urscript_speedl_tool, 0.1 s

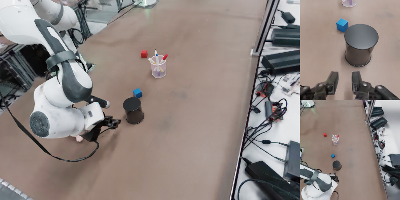R -235 671 507, 30 76 57, 89 0 -46, 25. Camera 751, -8 74 67, 99 11 0

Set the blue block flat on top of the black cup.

speedl(in_tool([0.155, -0.024, 0.017, -0.18, -0.47, 0.31]), a=5)
rq_move(105)
